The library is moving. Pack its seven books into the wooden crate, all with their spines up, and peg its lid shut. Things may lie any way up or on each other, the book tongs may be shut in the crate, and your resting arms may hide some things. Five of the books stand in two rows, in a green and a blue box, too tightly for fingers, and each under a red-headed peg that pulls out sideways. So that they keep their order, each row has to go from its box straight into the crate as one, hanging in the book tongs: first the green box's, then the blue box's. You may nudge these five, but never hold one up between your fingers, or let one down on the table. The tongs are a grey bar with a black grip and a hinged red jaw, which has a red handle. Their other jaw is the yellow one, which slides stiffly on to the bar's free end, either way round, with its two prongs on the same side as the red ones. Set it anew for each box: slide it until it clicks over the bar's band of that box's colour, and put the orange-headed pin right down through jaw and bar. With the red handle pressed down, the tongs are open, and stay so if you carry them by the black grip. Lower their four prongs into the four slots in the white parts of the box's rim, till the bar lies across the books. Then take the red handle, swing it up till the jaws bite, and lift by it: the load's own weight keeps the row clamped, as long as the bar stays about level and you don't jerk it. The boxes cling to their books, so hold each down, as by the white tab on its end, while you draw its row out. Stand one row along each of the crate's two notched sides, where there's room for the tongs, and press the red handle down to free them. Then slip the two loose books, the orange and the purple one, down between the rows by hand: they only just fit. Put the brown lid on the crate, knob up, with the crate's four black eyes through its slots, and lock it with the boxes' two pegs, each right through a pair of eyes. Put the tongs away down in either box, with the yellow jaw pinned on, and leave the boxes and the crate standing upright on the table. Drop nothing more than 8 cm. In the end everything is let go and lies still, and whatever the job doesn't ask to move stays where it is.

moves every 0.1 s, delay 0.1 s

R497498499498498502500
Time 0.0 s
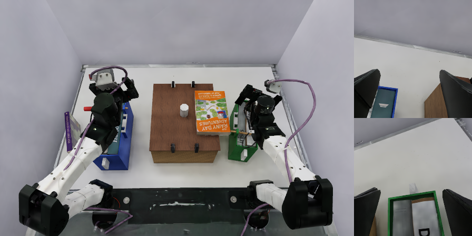C559 R581684391523524594594520472086 L448655387494499600597478506086

R495495498497496504500
R492492497496494506500
R492484497497493508500
R491476498499493510500
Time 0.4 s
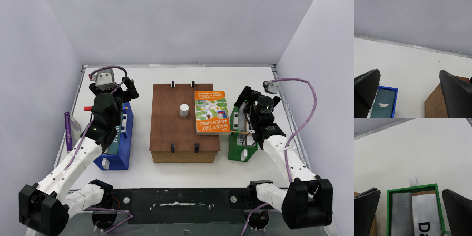C559 R579688390518532593595520475086 L448655387494499600597478506086

R490473498499493510500
R489474497499493510500
R489476496499493510500
R489477496499493511500
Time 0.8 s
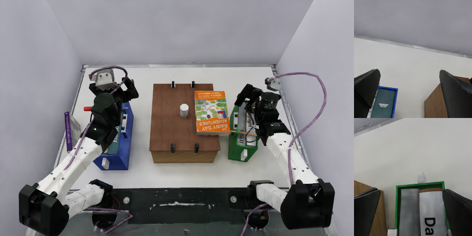C559 R576685389509537592594527480086 L448655387494499600597478506086

R489477495499493511500
R489476495499493511500
R488476495499493511500
R488477495499493512500
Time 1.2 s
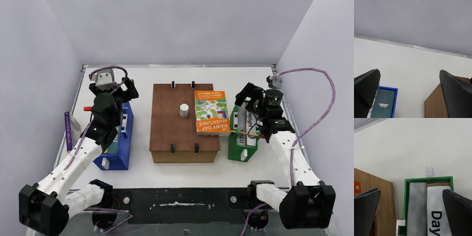C559 R573683387499542591593534485086 L448655387494499600597478506086

R487478495499492513500
R486478494498492514500
R485479494498492515500
R483480493497491517500
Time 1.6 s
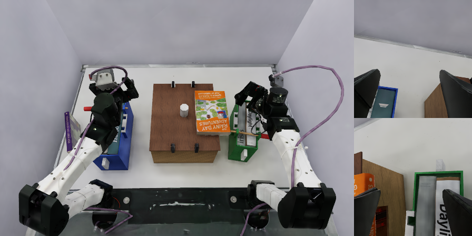C559 R570681385489546588590543489086 L448655387494499600597478506086

R482482492496490518500
R481483491495490520500
R479482490494489521500
R478482488494488522500
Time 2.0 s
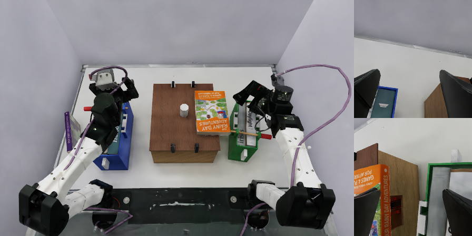C559 R566679381474548584582557493086 L448655387494499600597478506086

R478481487494488523500
R480482486494488523500
R480482486494488523500
R483482488496489520500
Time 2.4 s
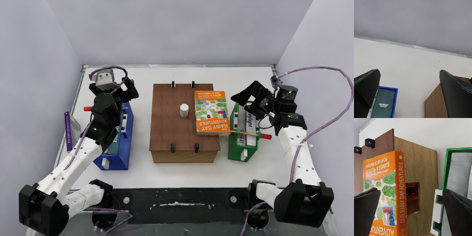C559 R561678377457547577570571495086 L448655387494499600597478506086

R485482490497490517500
R488483491498492514500
R490486492498493513500
R491487492498493512500
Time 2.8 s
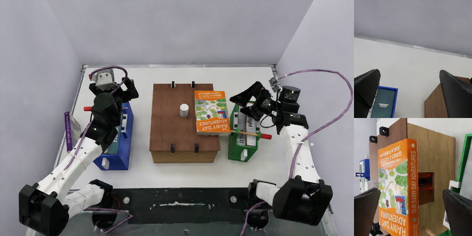C559 R557676374445544571560580497086 L448655387494499600597478506086

R492489492498493512500
R493492492498493511500
R493495491497494511500
R493497490497494511500
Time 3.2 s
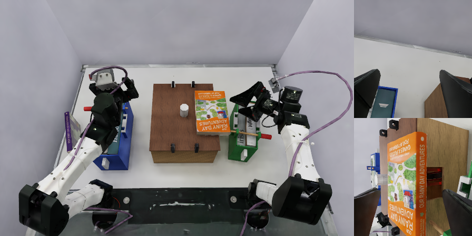C559 R556673372438539568553585499086 L448655387494499600597478506086

R493499490496493512500
R494500491497493512500
R494499492498493511500
R494499491498493511500
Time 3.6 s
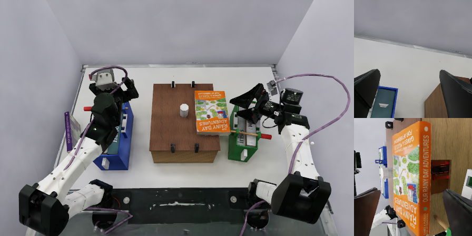C559 R554675370431536563545589497086 L448655387494499600597478506086

R494498491499493511500
R495498492499493511500
R495498492499493511500
R495498492500492511500
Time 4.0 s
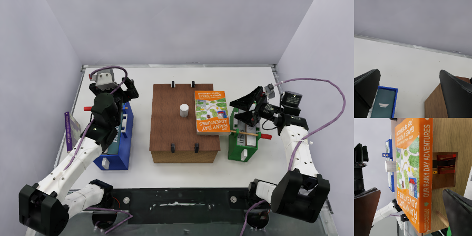C559 R553675367425532558537593497086 L448655387494499600597478506086

R495498492500492511500
R496498492500492511500
R496497492500492511500
R497497491500493511500
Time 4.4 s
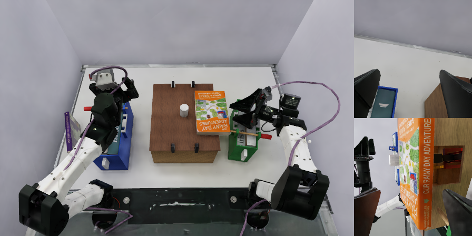C559 R552676365420526554529596497086 L448655387494499600597478506086

R497497490500492511500
R498496492500494509500
R498495495501495506500
R499495497501497504500
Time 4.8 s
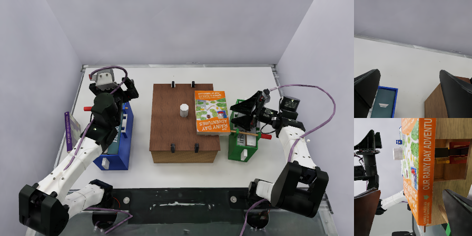C559 R551676363416521550523597497086 L448655387494499600597478506086

R499495497501498503500
R500496498500498503500
R500497497500498503500
R500497498
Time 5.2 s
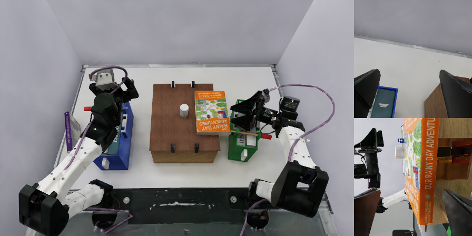C559 R551676363415519549521598498086 L448655387494499600597478506086

R500498499
hold
hold
hold
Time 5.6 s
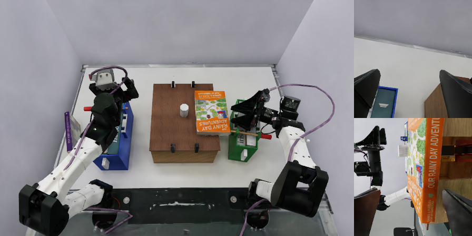C559 R551675362414518548520598499086 L448655387494499600597478506086

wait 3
R494502504
R487504507
R481505511
R480504514
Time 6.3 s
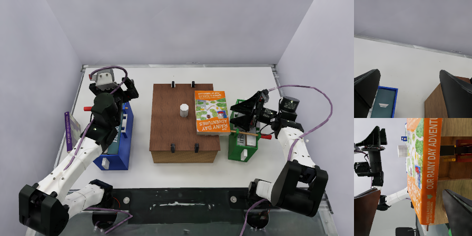C559 R548676362413517547518598497086 L448655387494499600597478506086

R486502514501503498500
R490501515502504498500
R491500514502504498500
R490501513501504498500
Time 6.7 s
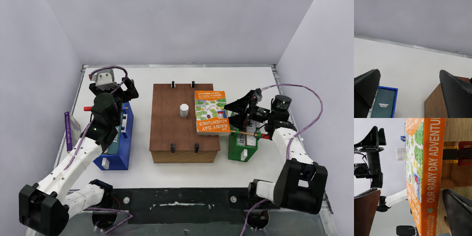C559 R544677365413517546518598498086 L448655387494499600597478506086

R493501510501503498500
R494501509501503498500
R494501510501503498500
R491501510501503498500
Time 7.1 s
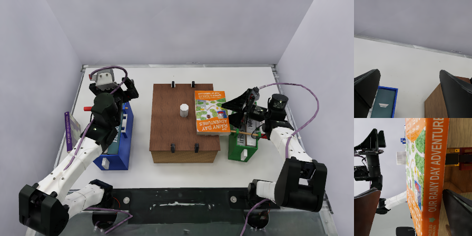C559 R542677367413518547519598497086 L448655387494499600597478506086

R490501510501503498500
R493500509502503498485
R497500508502503499485
R499500506501503499489
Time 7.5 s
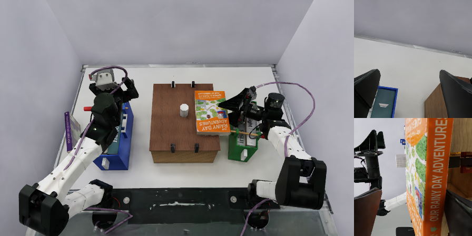C559 R540678368414518547519598497073 L448655387494499600597478506086

R499500505502503499500
R499498505502502498500
R499499505502502498500
R499498504502502498485
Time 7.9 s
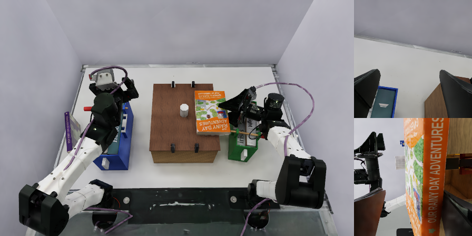C559 R540678368414518548519598496072 L448655387494499600597478506086

R499498503502501499485
R500497502502501499489
R499497501
R499496500
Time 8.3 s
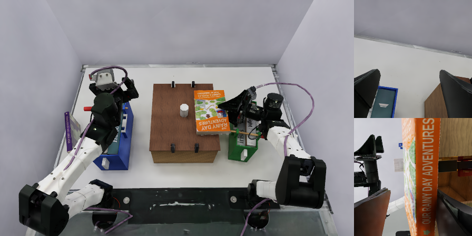C559 R540679369415519549520598496058 L448655387494499600597478506086

R500496500
R500496500502499500484
R500496500502499500484
R500496499502499500489
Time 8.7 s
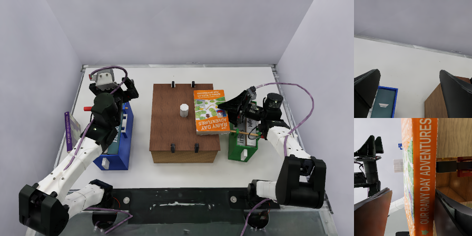C559 R540679369415519549520598496043 L448655387494499600597478506086

R500496499
R500496500
R500496500
R500496500502499500460
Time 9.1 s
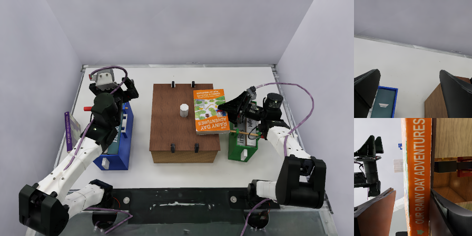C559 R540679369415519549520598496043 L448655387494499600597478506086

R500496500501499500460
R500496500501499500470
R500498500501500500473
R500498499500500500473
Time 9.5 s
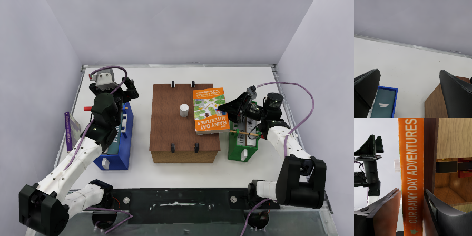C559 R540678369415519549520598497028 L448655387494499600597478506086

R500499499500500500473
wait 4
R503484497
R505470496
R508457495
R509453493
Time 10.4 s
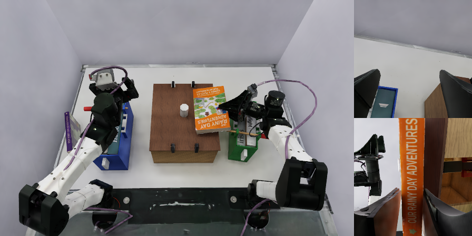C559 R541671369415518550521598500027 L448655387494499600597478506086

R516467498496504498490
R521482504493508495490
R528497511492514490490
R534505517492518486490
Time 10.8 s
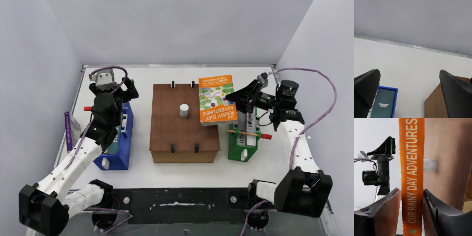C559 R546658370419520554525597502027 L448655387494499600597478506086

R540509520493521483490
R544511521492522481490
R547513521492522480490
R549514519492522479490
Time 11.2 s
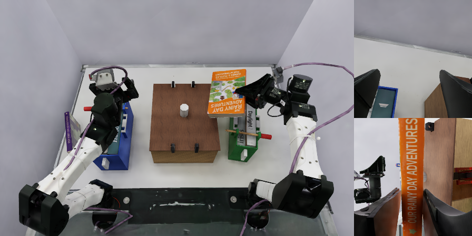C559 R557656376435533569541591495027 L448655387494499600597478506086

R551514515492521479490
R552512511493520478490
R553510507494519477490
R554509505494519477490
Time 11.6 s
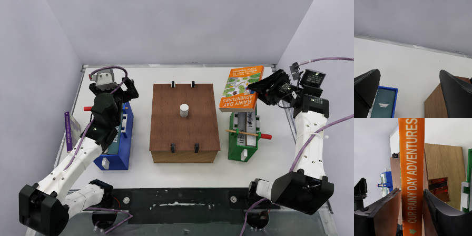C559 R571656379458546578557580484027 L448655387494499600597478506086

R555510502494518476490
R557510502494517476490
R545511502495512482490
R546511502494510482490
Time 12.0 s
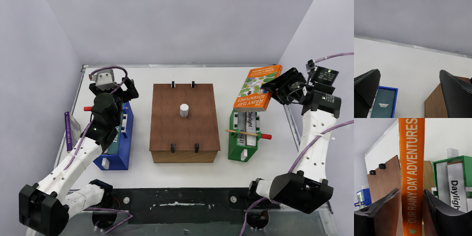C559 R585656379480555581570566472027 L448655387494499600597478506086

R548510501493509481490
R540507502494507485490
R544509501492506483490
R546514499490505482490
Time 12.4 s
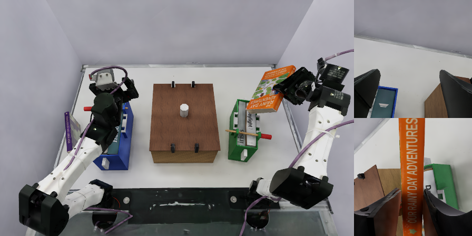C559 R595657378493560580577554466027 L448655387494499600597478506086

R550523499487504481490
R552532498485504480490
R540529498488503485490
R532535499488502486490
